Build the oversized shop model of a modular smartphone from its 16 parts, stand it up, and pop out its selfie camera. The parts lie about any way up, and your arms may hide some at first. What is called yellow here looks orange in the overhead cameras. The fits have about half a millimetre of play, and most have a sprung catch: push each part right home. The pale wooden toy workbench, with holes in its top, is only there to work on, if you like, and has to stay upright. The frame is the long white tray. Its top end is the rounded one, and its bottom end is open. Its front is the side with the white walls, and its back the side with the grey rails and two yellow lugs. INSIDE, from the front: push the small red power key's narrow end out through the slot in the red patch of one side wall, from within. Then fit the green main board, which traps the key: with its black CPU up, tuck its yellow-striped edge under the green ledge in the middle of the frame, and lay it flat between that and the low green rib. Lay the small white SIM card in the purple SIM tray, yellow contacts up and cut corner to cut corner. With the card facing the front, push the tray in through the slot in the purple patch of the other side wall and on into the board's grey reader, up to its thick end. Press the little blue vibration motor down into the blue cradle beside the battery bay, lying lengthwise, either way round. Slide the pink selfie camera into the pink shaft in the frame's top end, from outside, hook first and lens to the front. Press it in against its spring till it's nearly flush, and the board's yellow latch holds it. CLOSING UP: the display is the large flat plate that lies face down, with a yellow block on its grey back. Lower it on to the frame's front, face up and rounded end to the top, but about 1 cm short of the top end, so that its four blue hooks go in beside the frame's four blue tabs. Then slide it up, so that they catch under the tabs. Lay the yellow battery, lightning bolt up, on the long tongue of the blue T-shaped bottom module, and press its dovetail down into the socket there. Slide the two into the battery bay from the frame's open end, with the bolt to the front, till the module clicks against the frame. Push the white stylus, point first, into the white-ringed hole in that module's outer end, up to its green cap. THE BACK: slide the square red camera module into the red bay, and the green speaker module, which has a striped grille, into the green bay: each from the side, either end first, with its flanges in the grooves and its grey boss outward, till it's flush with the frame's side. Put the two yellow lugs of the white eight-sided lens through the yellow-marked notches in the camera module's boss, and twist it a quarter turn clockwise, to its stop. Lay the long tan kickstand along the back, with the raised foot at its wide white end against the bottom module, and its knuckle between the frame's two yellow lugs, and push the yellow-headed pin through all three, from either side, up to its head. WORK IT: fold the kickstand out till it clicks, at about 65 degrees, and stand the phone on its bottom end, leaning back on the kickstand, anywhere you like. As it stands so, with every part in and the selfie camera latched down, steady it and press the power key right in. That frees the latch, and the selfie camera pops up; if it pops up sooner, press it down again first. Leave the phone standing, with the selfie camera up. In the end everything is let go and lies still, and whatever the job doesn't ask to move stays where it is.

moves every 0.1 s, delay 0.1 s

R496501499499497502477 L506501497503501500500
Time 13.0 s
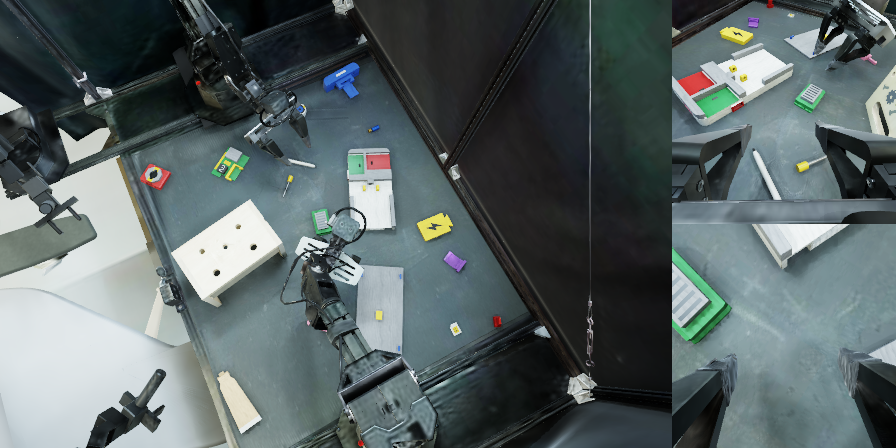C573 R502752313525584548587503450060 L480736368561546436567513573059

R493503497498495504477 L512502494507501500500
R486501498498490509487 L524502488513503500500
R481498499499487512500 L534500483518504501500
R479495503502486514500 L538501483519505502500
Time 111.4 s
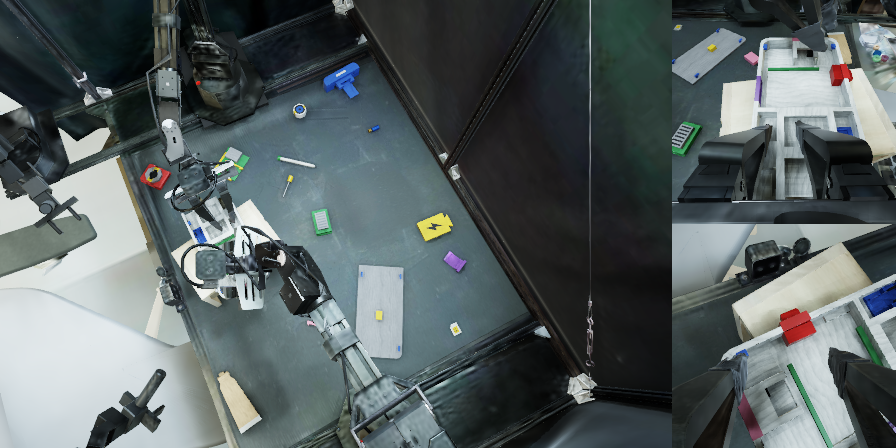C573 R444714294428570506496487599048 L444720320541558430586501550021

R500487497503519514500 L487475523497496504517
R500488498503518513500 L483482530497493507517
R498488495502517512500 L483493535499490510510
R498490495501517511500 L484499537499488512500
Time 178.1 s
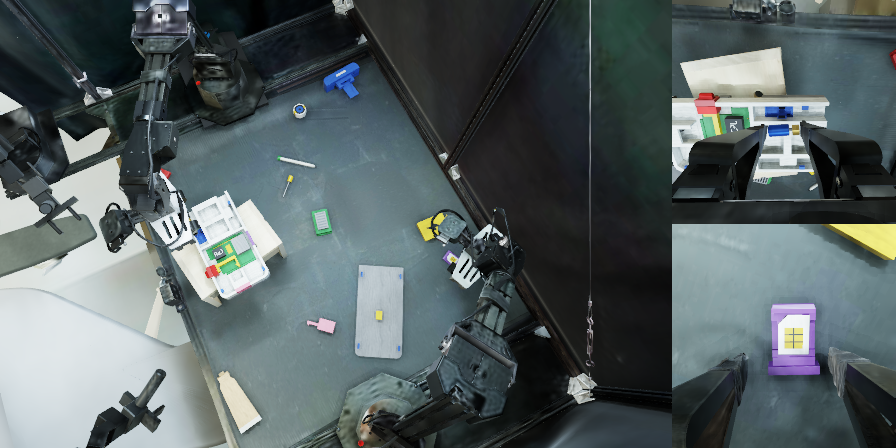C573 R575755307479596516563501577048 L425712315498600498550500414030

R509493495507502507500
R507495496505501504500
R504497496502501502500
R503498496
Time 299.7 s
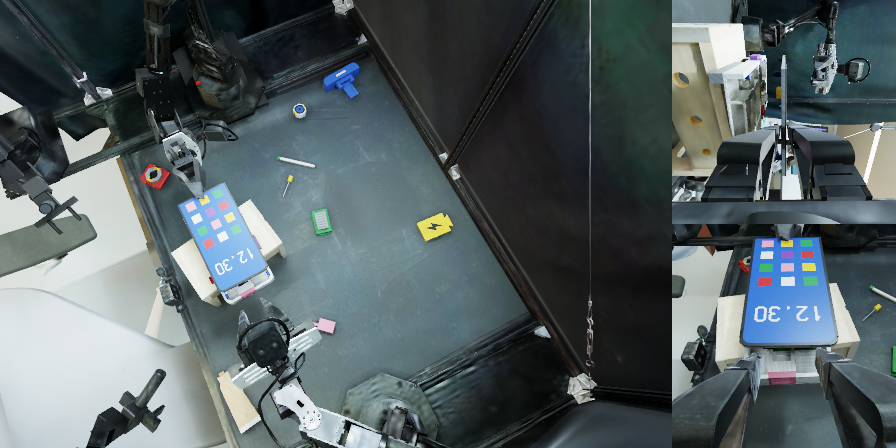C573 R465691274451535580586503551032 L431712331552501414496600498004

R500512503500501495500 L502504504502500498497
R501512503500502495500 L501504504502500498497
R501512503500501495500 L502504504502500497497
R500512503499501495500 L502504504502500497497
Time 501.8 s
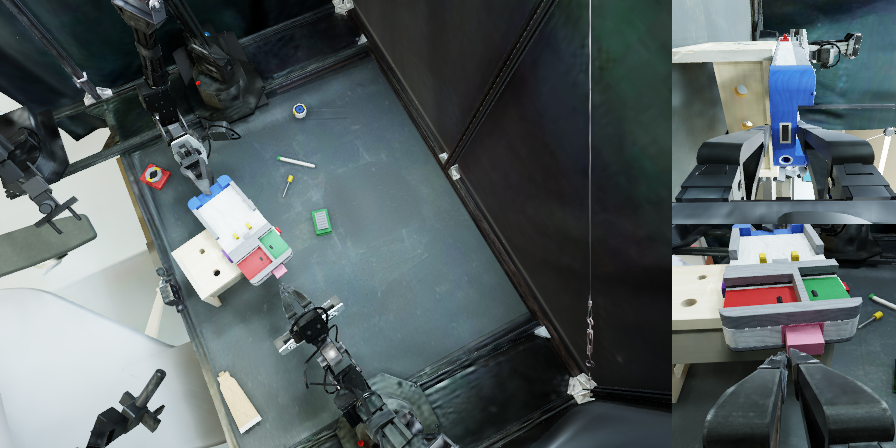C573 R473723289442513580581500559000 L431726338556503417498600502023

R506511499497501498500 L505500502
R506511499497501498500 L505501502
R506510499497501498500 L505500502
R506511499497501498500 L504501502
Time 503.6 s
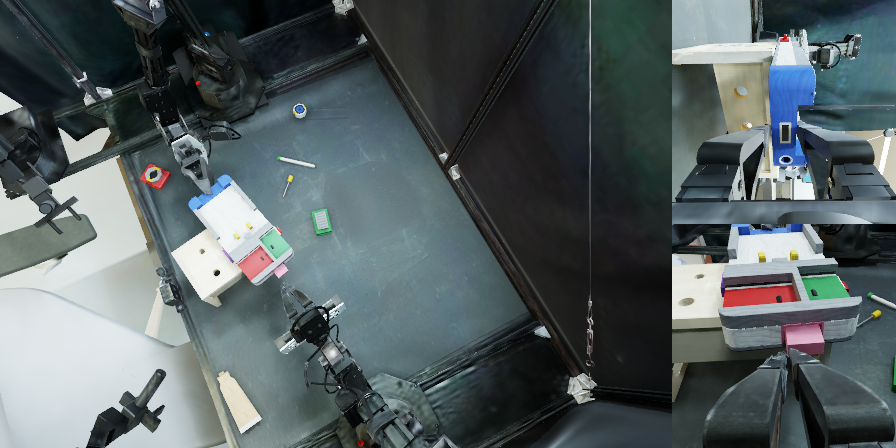C573 R473723289442514580581500558000 L432726338556503417498600502023

R504510498 L503500501
R505510498 L503500502
R504510499 L503500502
R505508502497502497540 L503500502500499501527
R506507505497503495540 L504500502500498501527
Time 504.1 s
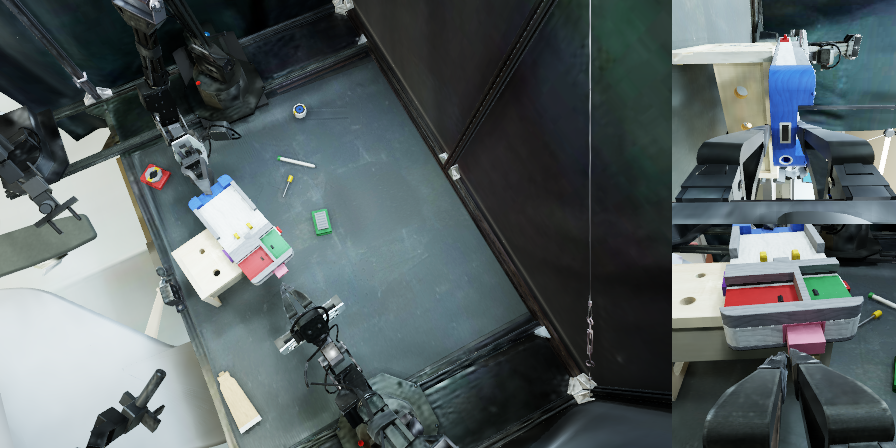C573 R473724289442514580581500559005 L432726338556503417498600502025

R506501509495503492540 L501500505500499501521
R507496513494504490529 L495500506
R509492513493504489516 L490499512
R509490511492503489506 L485499517
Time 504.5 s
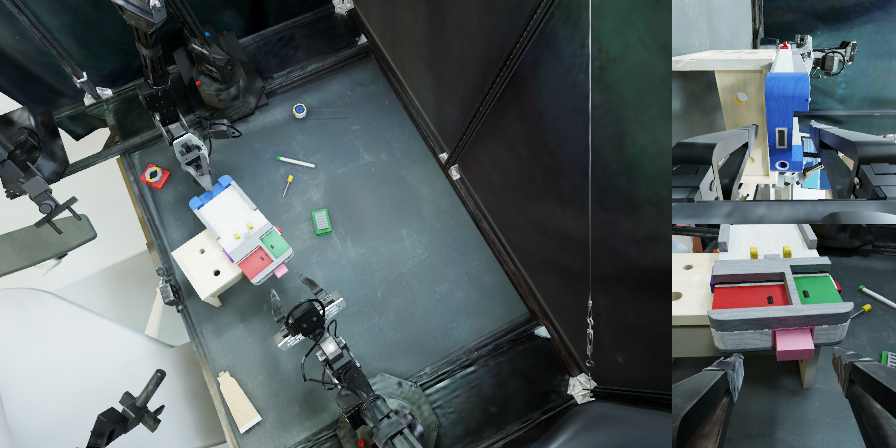C573 R474722291445523581582494557056 L433726339558503419497600501047

R510489511491502489500 L483499516499501505512
R510488512491502489500 L486501514498500510512
R511486514491501488500 L489502511496499516507
R510485515490500488500 L490504509495499519500
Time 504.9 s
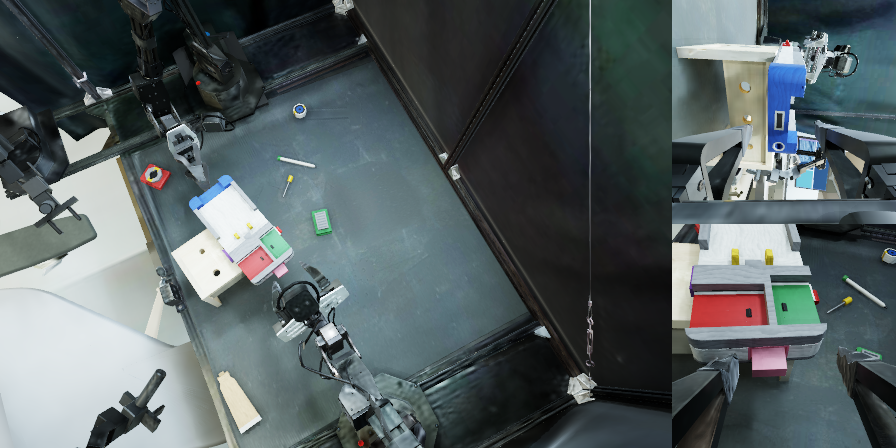C573 R477716294450536579581487557059 L428725344559505419489599498058

R511484517489499488500 L489504507494499520500
R511484517489498487500 L488504507494499521500
R511483518488496488500 L487503506494499521500
R511484519487495488500 L487503505494499520500
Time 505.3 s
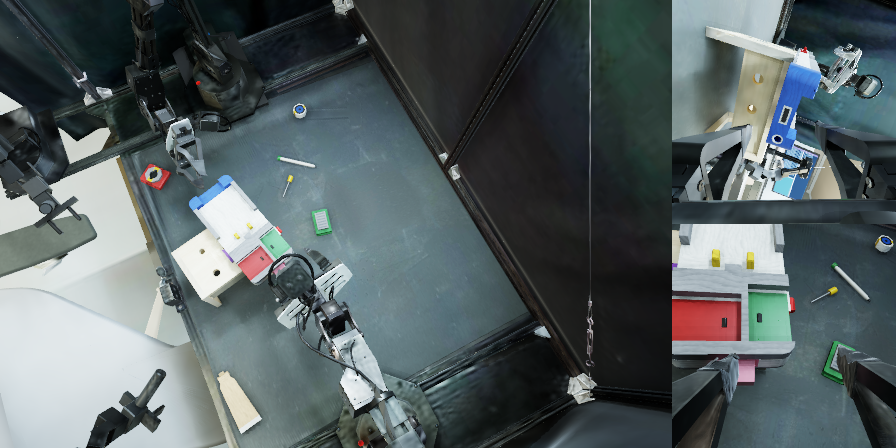C573 R480708299455552573576480562059 L425726347559513421465593490058

R513488522486493489500 L487503504495498520500
R513490523486490490500 L487503505495497521500
R514494525487488492500 L486503505494497522500
R513497525487486493500 L486504505494497522500
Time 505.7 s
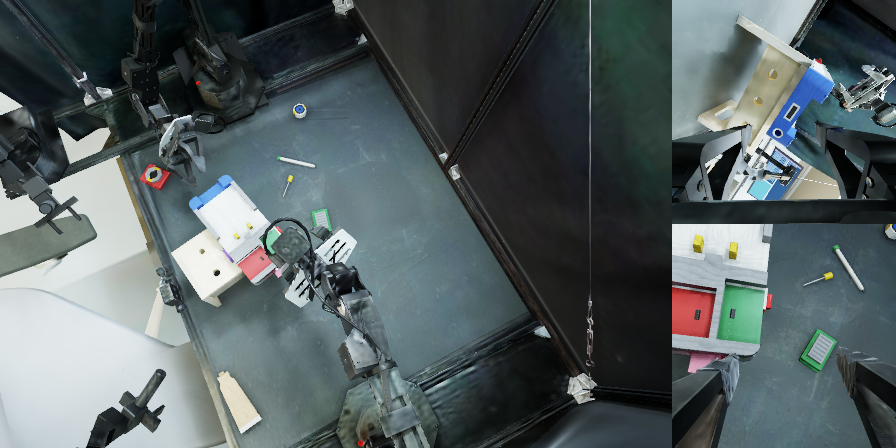C573 R485702306456568559565478573059 L422727348559522422444581481058

R513503525488485496500 L486504505494496521500
R512508524488484498500 L487503504494496521500
R512515525489483500500 L486503504494496522500
R513521525489482502500 L486503505494495522500
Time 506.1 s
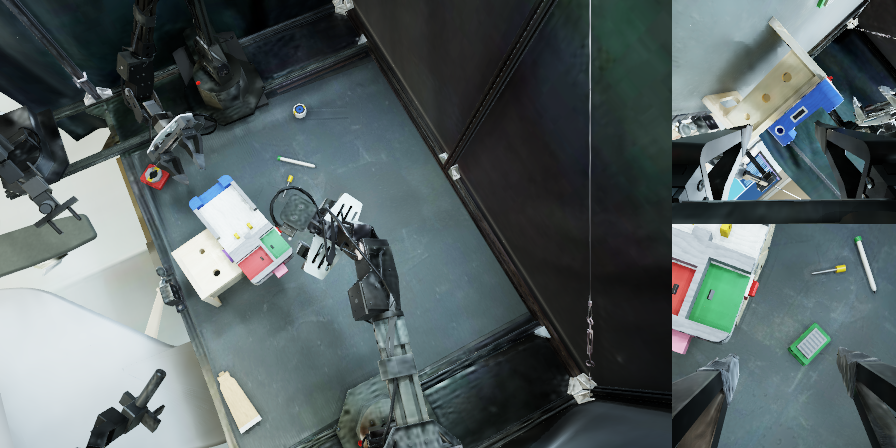C573 R489703315451578540546484587059 L419728350558531424428562470058

R512527524490482505500 L485503505494495522500
R512530524491482508500 L484503505494495522500
R511533522492483510500 L485503505495494522500
R511534521493484511500 L485503504495493521500
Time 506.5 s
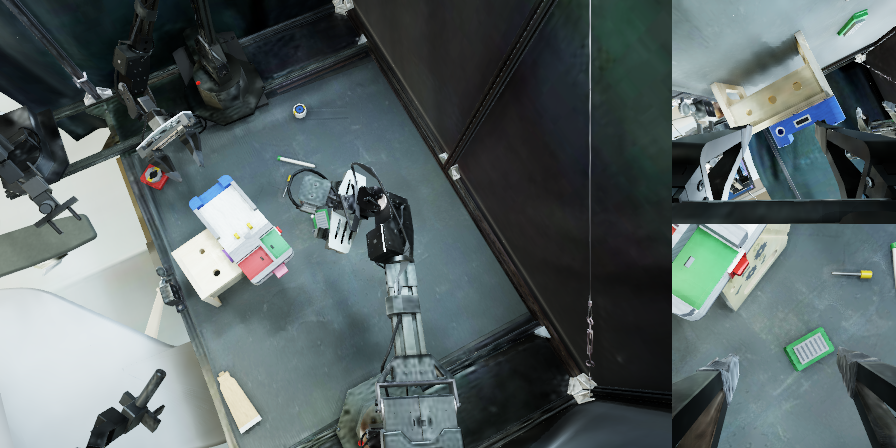C573 R493712323441579519524494597059 L416729352555540427418540459058

R508523514495490509500 L487502502496496514500
R507523513495490510500 L488502503497496514500
R507527515496488512500 L486502504496495517500
R506522511496491510500 L488501502497496514500
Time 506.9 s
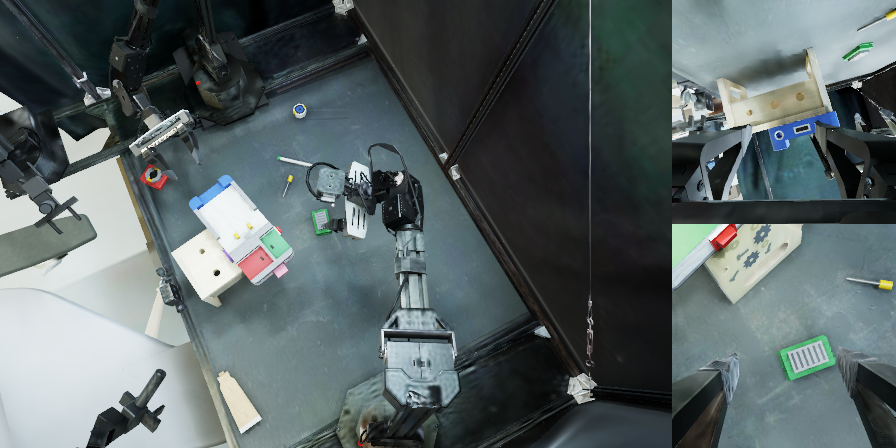C573 R495722329432573504507501600059 L414729354554547430416522451058

R508523512497491512500 L487502503496495515500
R508524513499489514500 L487503503496493517500
R507520511499492511500 L488502503497496513500
R507517509499494511500 L488501502497496513500
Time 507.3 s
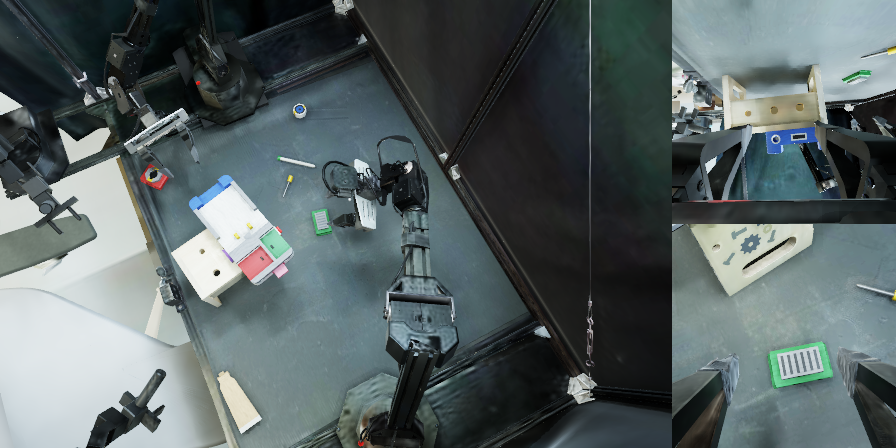C573 R497732333424564492493504600059 L412730355552552432418506443058

R505516508500493511500 L489502502497495513500
R505516507500493511500 L488501502497495512500
R506511506500495509500 L489501502498497510500
R504508504500497507500 L489501501498498509500
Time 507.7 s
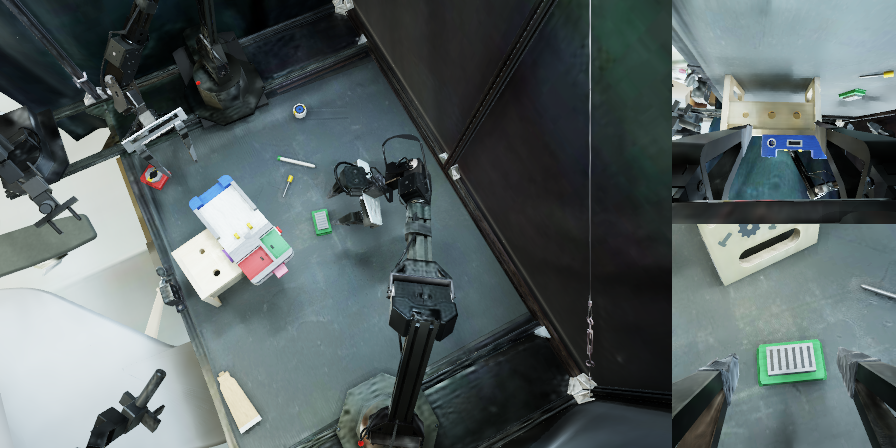C573 R498739336419556485483502599059 L410731356550557435423495437058

R502507502500499505500 L489500500497497509500
R500507501499500504500 L490501501498497509500
R500505501500500504500 L490500501498498508500
R500504501500499504500 L490500500498498508500
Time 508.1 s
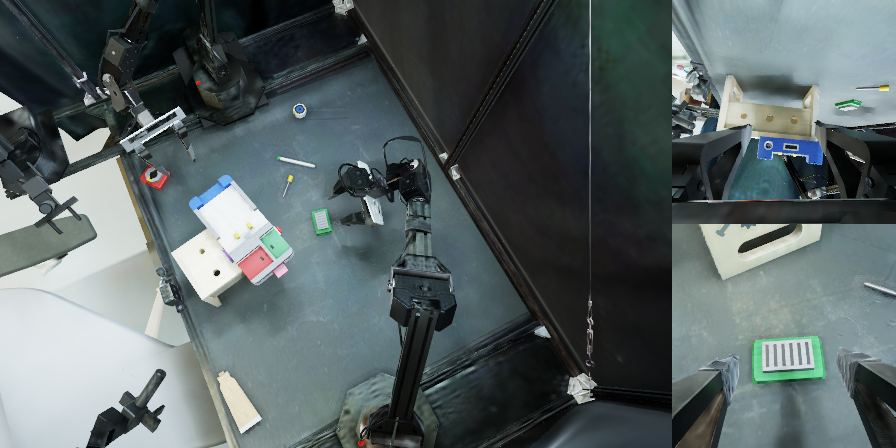C573 R497743337417553482481502598059 L409731357548560436427488433058

R500504502500499504500 L490500500498498508500
R499504501500499504500 L490500500498498507500
R499501500500500503500 L491499499498499505500
R501498500 L492499499498501504500
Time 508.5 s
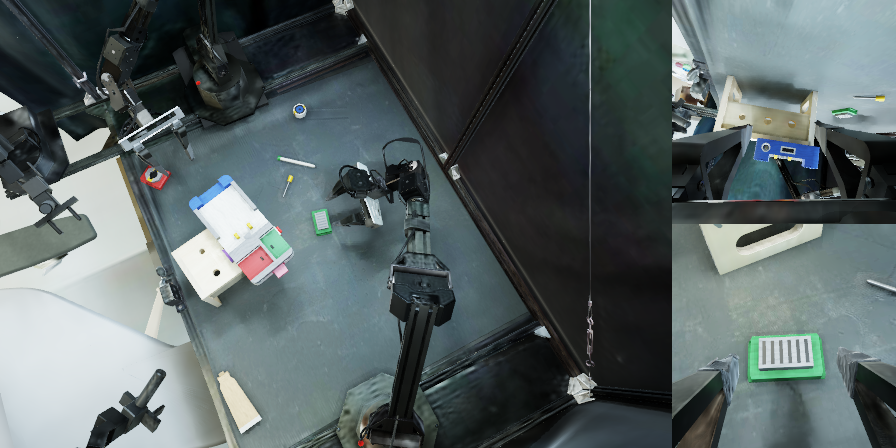C573 R497746337416552481479501598059 L408731357547562437430483431058

R501497500 L492499499499501503500
R501497500 L493500499499501503500
R500497500 L493499499
R500497500 L493499499
R501496500 L493499499
R501497500 L493499499
R500497500 L493499499
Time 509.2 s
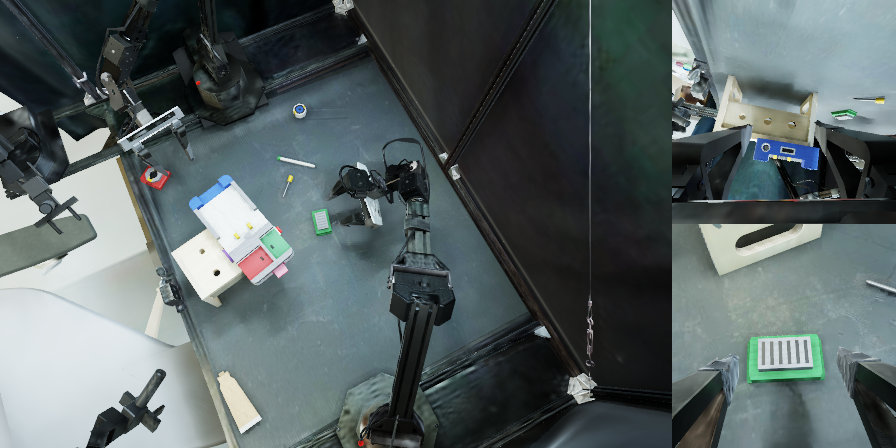C573 R497746337416551482479501598059 L408731357547562437430482430058

R501498499 L494500499
L493499499
R501498499 L493499499
R501498500 L493499499
R499502499 L491501501498497508500
R498505499 L488502502497493514500
R497505499 L486503504497490518500
R497503498 L485503504496489519500
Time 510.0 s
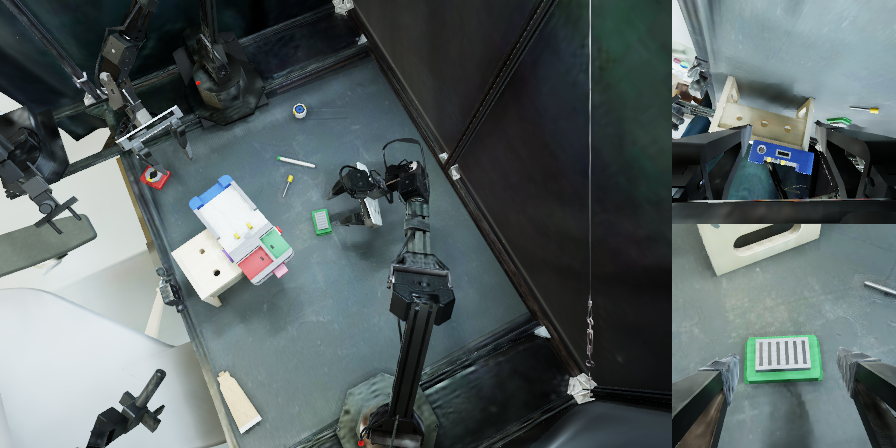C573 R497746338416551482479500598059 L407732358545565439437475427058

R499502498 L485502504496488520500
R499502497 L485502503497488520500
R499502497 L485502503497487520500
R499502497 L486503504497486520500
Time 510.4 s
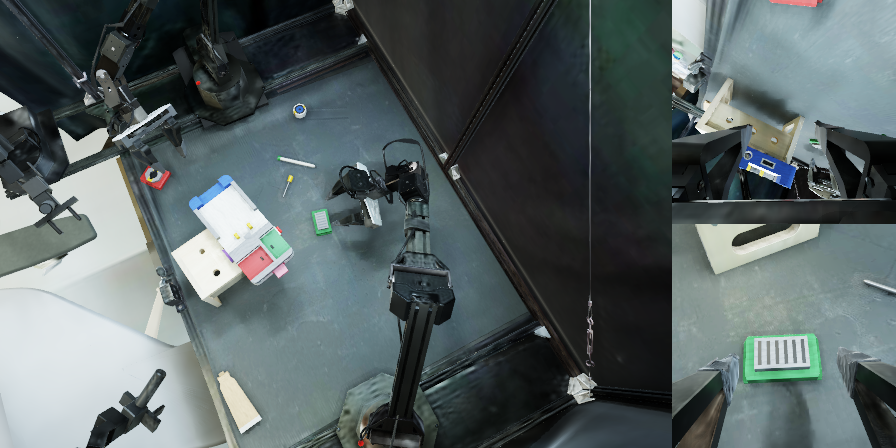C573 R497746338416551482480500598059 L404733360540572444456461419058

R499502497 L486503504498486520500
R499501497 L486502504498486520500
R499501498 L486502503498485520500
R499501497 L486502503498485519500
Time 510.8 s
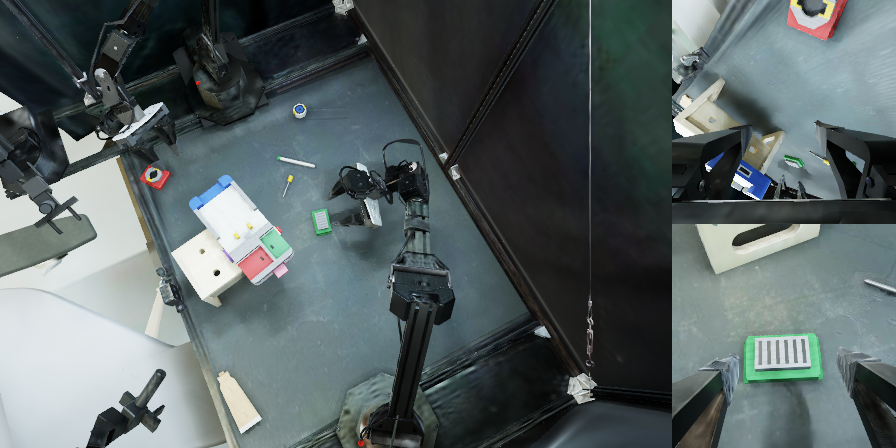C573 R497747338416551482480500598059 L401734362533579449480453414058

R499501498 L485502503498485519500
R499501498 L485502503498485519500
R499500498 L486502502498485520500
R498500498 L486503503498485519500
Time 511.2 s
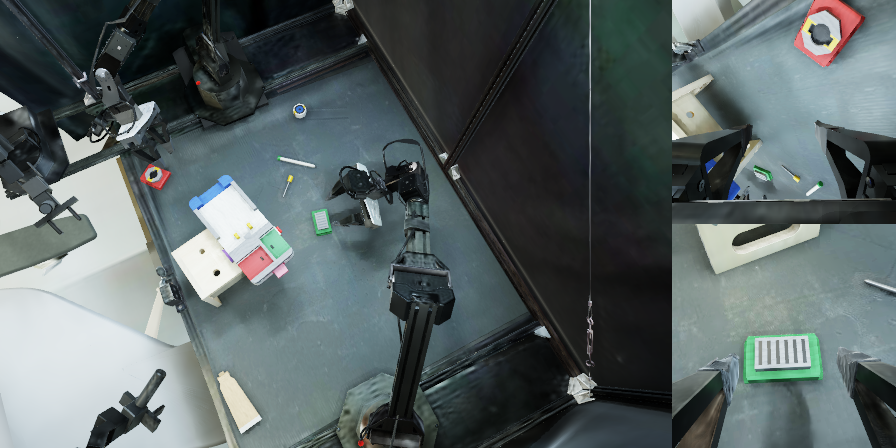C573 R497747338416551482480500598059 L398735364526585454507451413058

R499500498 L485501502498485519500
R498501498 L486501503499485519500
R499500498 L486502503499484519500
R499500498 L486503503499484519500
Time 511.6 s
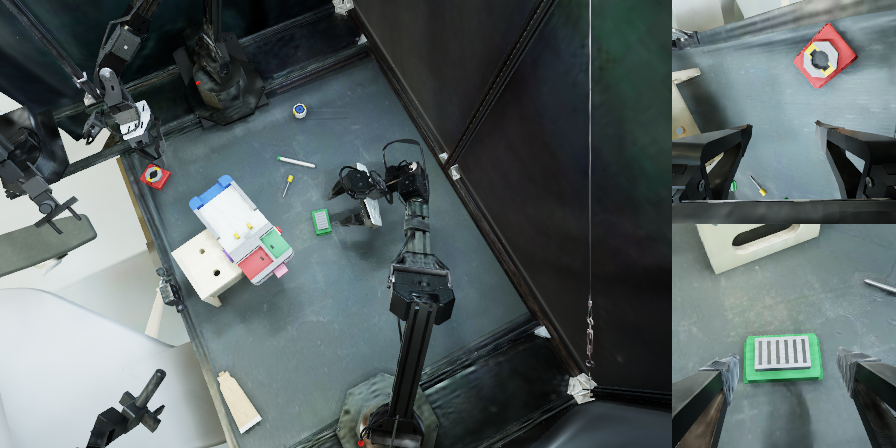C573 R497747338416551482480500598059 L395736365516589457533454417058

R499501498 L486504504499485519500
R499502497 L487504504500484519500
R499501497 L489504504500485518500
R499501498 L489503504500485517500
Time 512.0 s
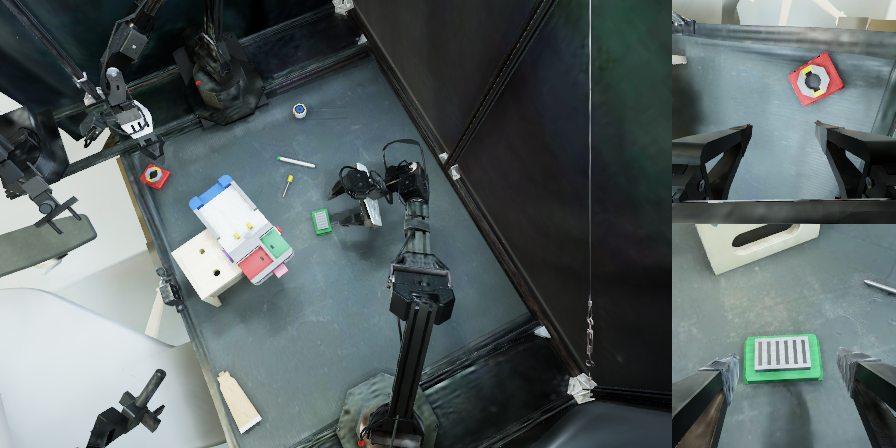C573 R497747338416551482480500598059 L392737367505591459557464427058

L488504504500485517500
R499501498 L488505505500485517500
R499501498 L488505504500485518500
R499501498 L489505505501485518500
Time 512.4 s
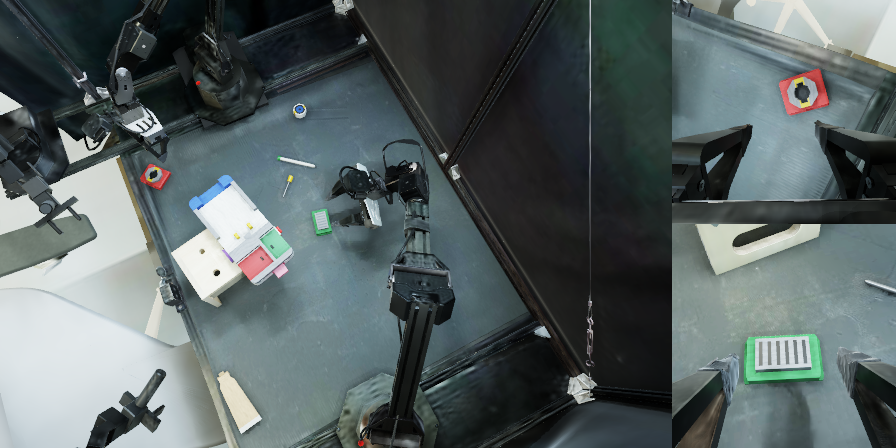C573 R497747337416551482480500598059 L390739368495591460576477439058

R499501498 L489504504501485518500
R499501498 L489504503501485518500
R499501498 L490506501500489513500
L492509498500493508500
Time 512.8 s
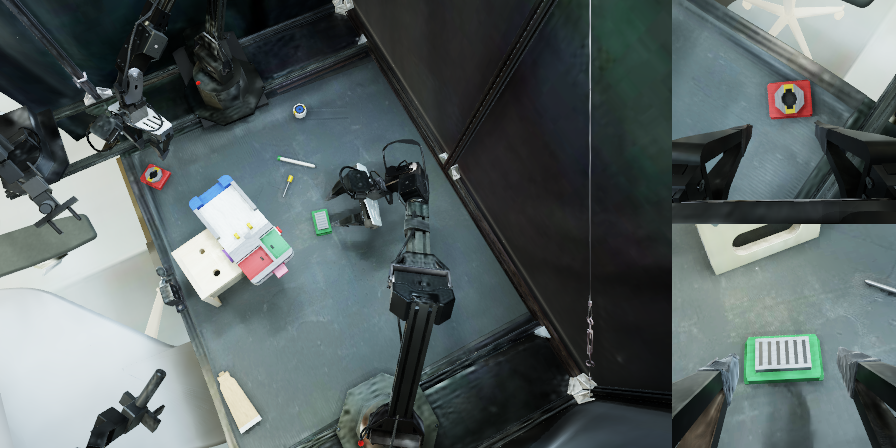C573 R497747337416551482480500598059 L388740370485590459589494454058

L493509497500496506500
L494509498500496505500
R499501498 L495509497500497503500
R499501498 L495509497
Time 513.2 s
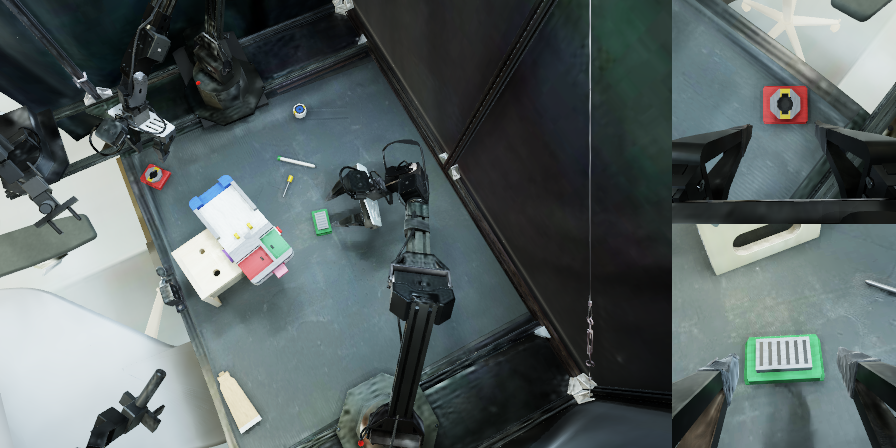C573 R496747337415550482480501598059 L386743369482589458591500459058

L495508497
L496505498
L497504499
L497502499
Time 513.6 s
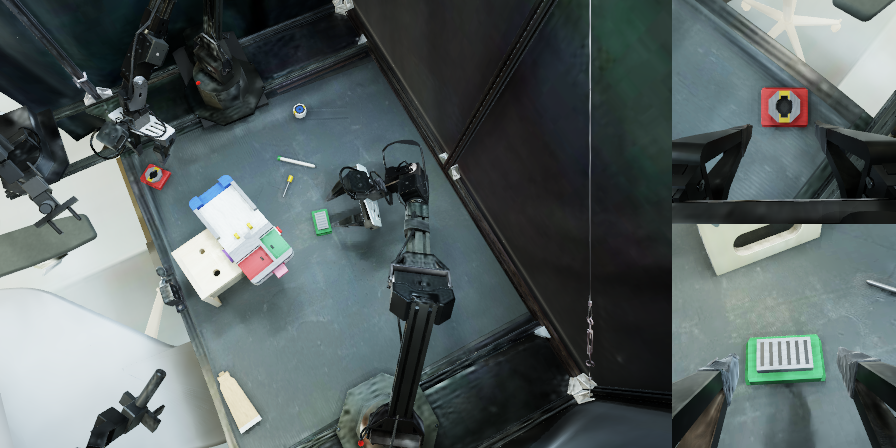C573 R496747337415550482480501598059 L386745368482589458592500460058

L498501499
L497501500
L497501499
L497501500
L497501500
L497501500
L497501500
L497501500
L497501500
L497501499
L497501500
R497504499 L497506498
R493509499 L495511496
R489514498501500500500 L495515494
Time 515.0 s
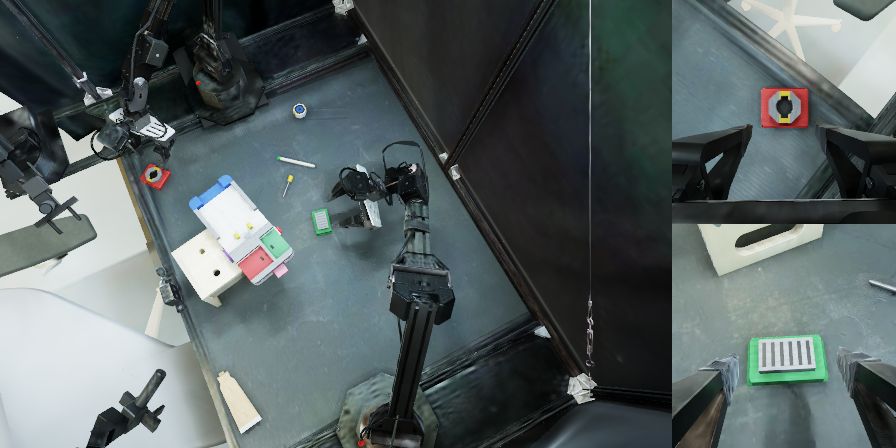C573 R496747337415550482480501598059 L386746368482589458592500460058

R486517497 L495516493
R487516497 L495514494
R489513498500499499500 L495511496
R491512498 L496509497
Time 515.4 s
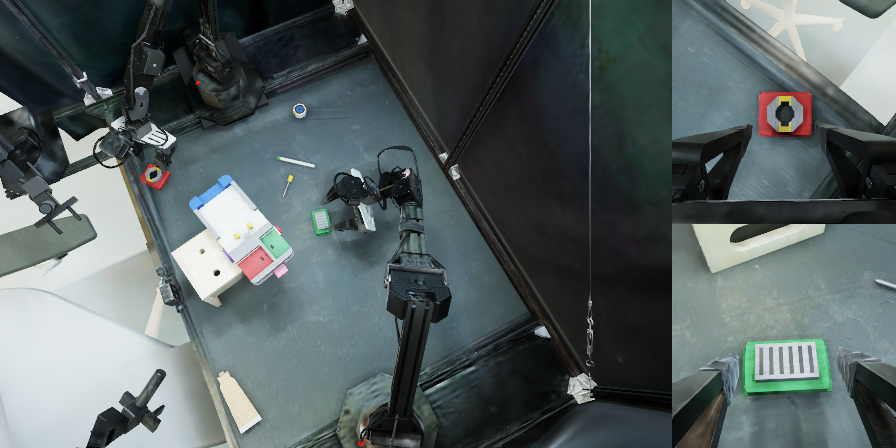C573 R493751336415550483480500598059 L385751366482589458592500460058

R492511498 L496509498
R493511497 L496508497
R493511498 L496508497
R494510498 L496507498
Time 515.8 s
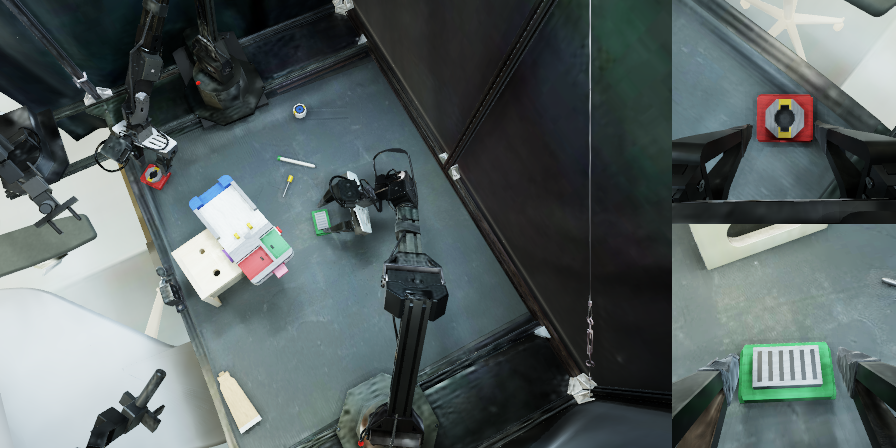C573 R491754336416551483479499598059 L384753365482589458592499460058

R494508499 L497506499
R495507498 L497504499
R496505499 L497502500
R497504499 L498501500
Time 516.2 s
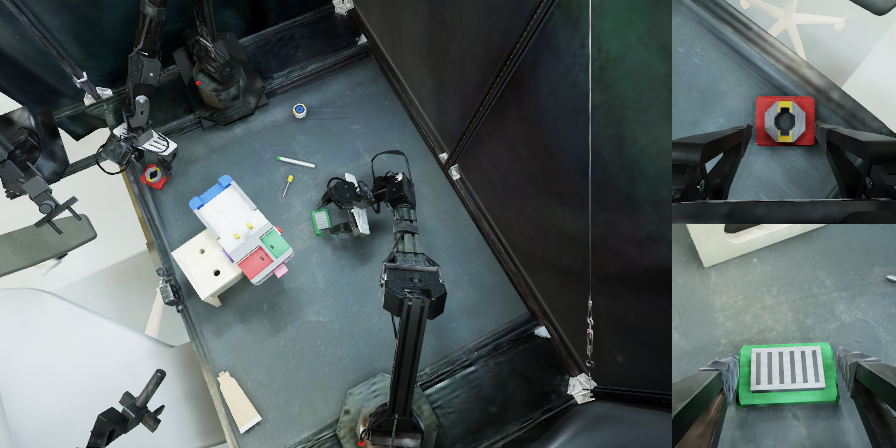C573 R490756336416551483479499598059 L384755364482589458592499460058

R497503499 L498501500
R498502500 L497501500
R498503499 L497501500
R498503499 L497500500
R498502499 L497501501
R497502499 L497501501
R498502500 L497500500
R497502500 L498501501
R498502500 L497500501
R498503499 L497501501
R497503499 L497500500
R498503500 L497501501
R498502500 L497500500
R498503500 L497501501
R498502500 L497501501
R498502500 L497500501
R498502500 L497500501
R497503499500500500494 L496501500500500502492
R496504500500500500494 L495502501500501502492
R496504499 L495503501500501502495
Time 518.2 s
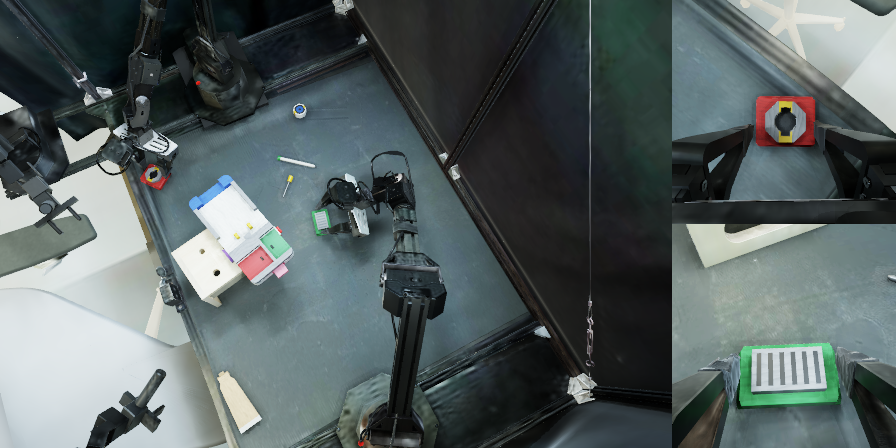C573 R490756335415550482479499598056 L384755364482589458592500460054

R496504499 L495502500
R497504499 L496502501
R496504499 L497501501
R496505499 L498502501
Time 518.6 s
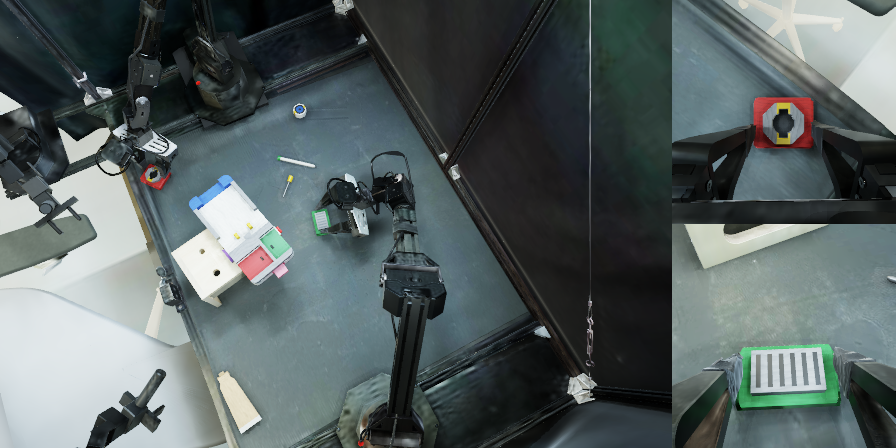C573 R490756335415550483480499598054 L383756364482589458592500460052

R497504499 L497501501
R496504498 L497501501
R496505499 L497501501
R496504499 L497501501
R496504499 L497501501
R497504499 L497501501
R497504499 L497501501
R497505499 L497501501
R496504499 L497502501
R496504499 L498501500
R497504499 L498500501
R496504499 L498500501
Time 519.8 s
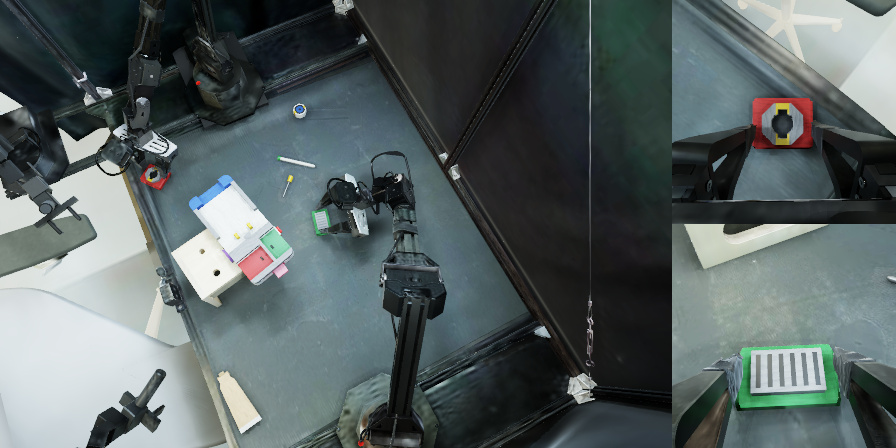C573 R490756335415550483480499598054 L383756364481589458591501460051

R496504499
R497503499 L498500501
R497504499 L498500501
R496504498 L498500501
R497504499
R497503499
R497504499
R497504499499499500460 L499499500499500500460
R497504499500499499460 L499500500500500500460
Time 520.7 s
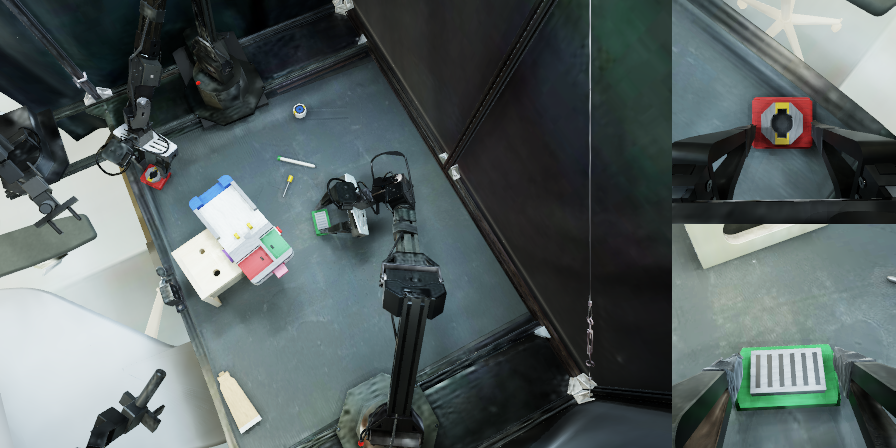C573 R490756335415550483480499598049 L383756364481589458592501460046

R498504499500499499460 L498500500500500500461
R498504500500499499460 L499500501500500500461
R498504500500499499460 L498500500500501500461
R499504500 L498500500
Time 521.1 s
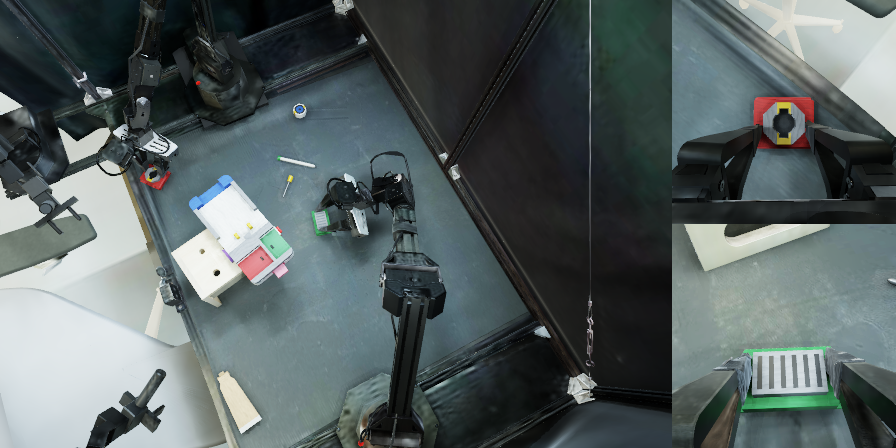C573 R489756335415550482480500598043 L383756364481589458592501461040

R498504500
R498504500
R498504500 L498499500
R498505499
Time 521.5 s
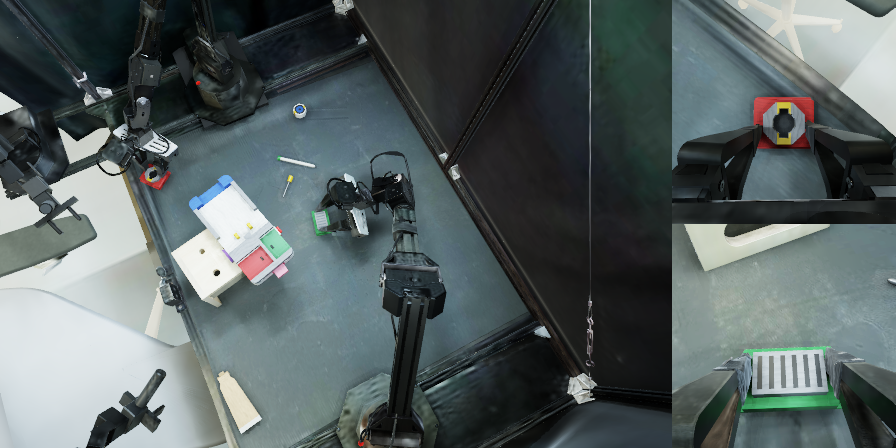C573 R489756335415550482480500598043 L383756364481589458592501460040

R498504499 L498499499
R498504500
R498504500
R498504500
R499505500
R498505500
R498505499
R498505499
R498504500
R498504500
R500499500 L499494500
R502495502 L499488500
R503480501500498500490 L500475496499498500490
R504466500500496501490 L501465493499497500490
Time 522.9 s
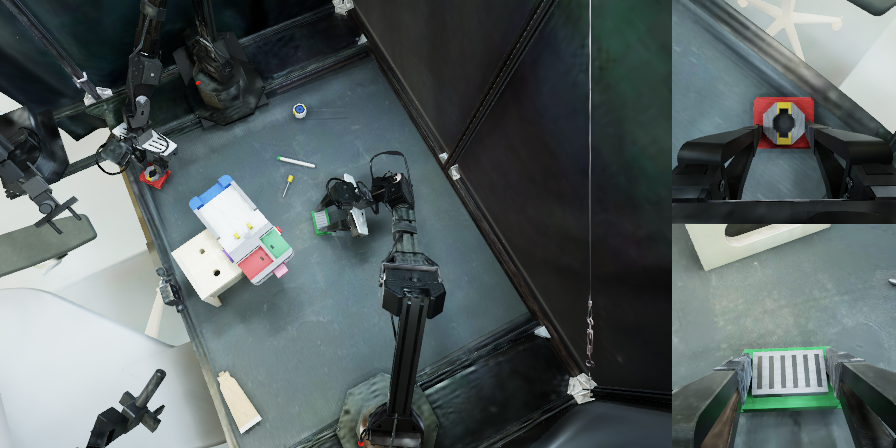C573 R489756335415550481479500598043 L383754364482589459592501460040

R504448498502493502490 L509456483498491500490
R503434496504490503490 L517451474498486500490
R500436493503488503490 L519459474498486500490
R497442491502487502490 L516468479498489500490
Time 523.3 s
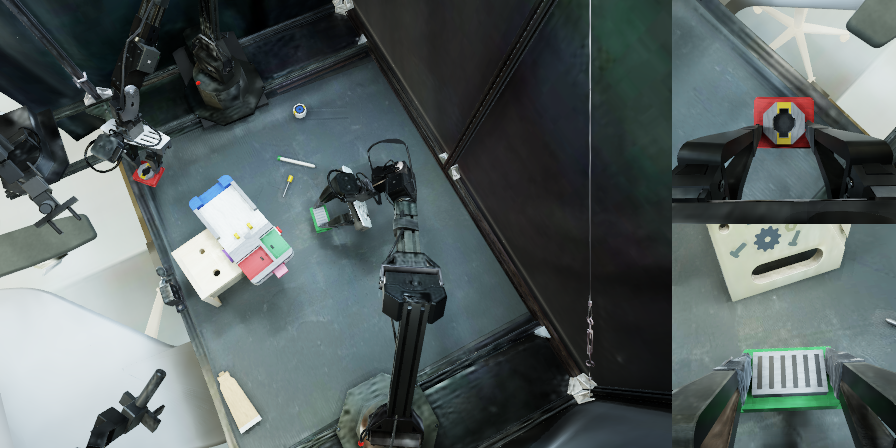C573 R489743333416547473469500595043 L386740359487589456595499470040

R495452491502488501490 L511477484498492500490
R490453487502485500490 L512476483499491500490
R486454483501482500490 L514473481498490500490
R486460483501483499490 L517469477498488501490
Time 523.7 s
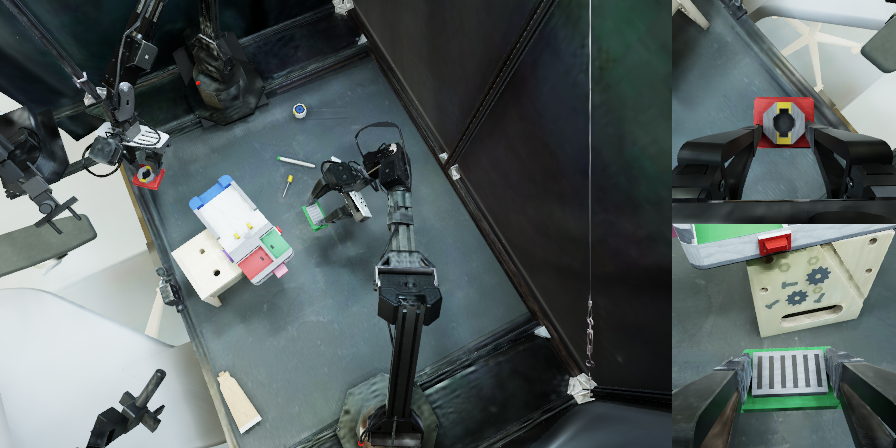C573 R486729330421545458454500589043 L391732354492589455598498479040

R487471485501486499490 L519466474498487501490
R489478487500488498490 L521466473498486500490
R495485492500493499490 L515477482499490500490
R495491493500496499490 L515479482499490500490
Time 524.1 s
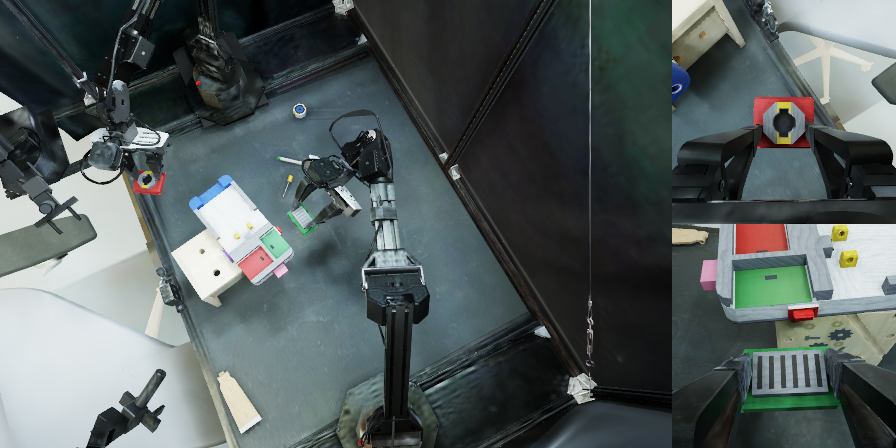C573 R480720324430546445439501579043 L396722346498589453600498493040

R494494492500497499490 L518476478499489500490
R492493491500497499490 L522471473499486500490
R493492491 L524471471499486500490
R495492493 L525472471498486500490
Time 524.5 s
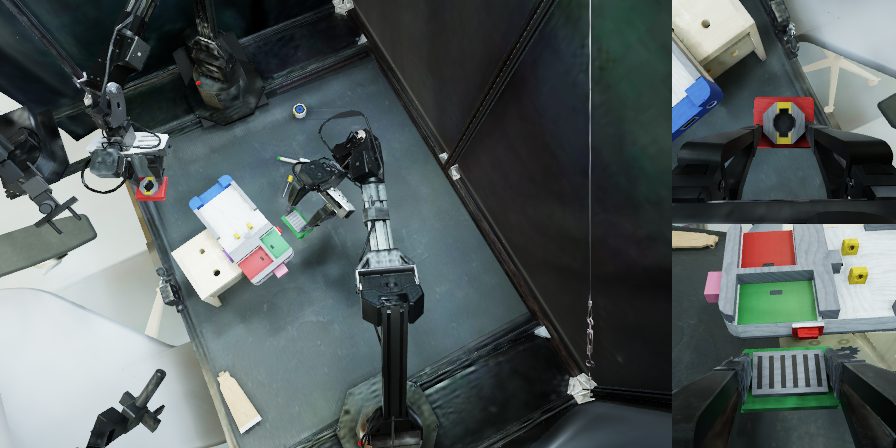C573 R477720322433545441435502576043 L402715339504589454600498506040

R498491495 L525474471498486501490
R501490497 L526477469498486501490
R502490498 L527479468499485500490
R502490499 L527480468499485500490
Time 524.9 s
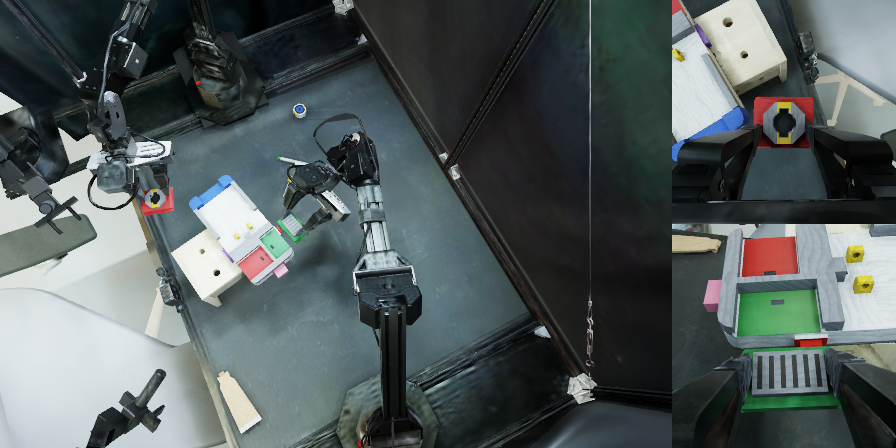C573 R475721320433545441435504576043 L409707329511589455598499521040

R502491499 L527484468499486500490
R502489499 L529487466498487500490
R502490499 L530490467498487500490
R502491499 L530493467498487500490
